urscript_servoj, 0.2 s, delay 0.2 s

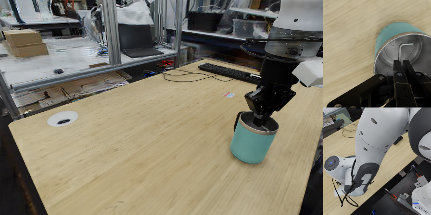R joints 15 20 21 -138 -22 156 81, 381 307 110, 0 -1 -100, 46 89 -1, 6. Camera 314 746 360, 59 -62 -52, -71 -70 3
servoj([0.2663, 0.3491, 0.3673, -2.4079, -0.3753, 2.7255, 1.4066])
rq_move(237)

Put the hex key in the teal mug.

servoj([0.3038, 0.4394, 0.3211, -2.3609, -0.4237, 2.7732, 1.4399])
rq_move(249)
